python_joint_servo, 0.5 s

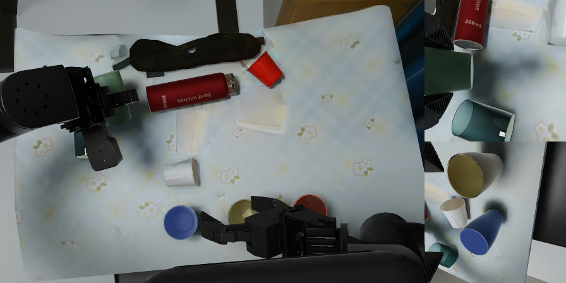R joints -9 -54 79 -126 96 -4 45, 163 -3 144, 32 49 -81, -18 87 46, 108. L joints -69 51 -112 -97 -49 -7 -42, 402 204 99, 29 -11 -95, -15 98 -16, 63. Camera 159 19 1009, 15 -1 -99, -9 -100 0
right.servo_j([-0.161, -0.938, 1.372, -2.208, 1.672, -0.070, 0.790])
right.gripper.move(0.108)
left.servo_j([-1.211, 0.884, -1.955, -1.687, -0.851, -0.116, -0.736])
left.gripper.move(0.063)

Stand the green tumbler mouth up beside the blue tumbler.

right.servo_j([-0.226, -0.850, 1.244, -2.128, 1.392, -0.040, 0.853])
left.servo_j([-1.094, 0.994, -2.063, -1.978, -1.210, 0.173, -0.856])
left.gripper.move(0.059)
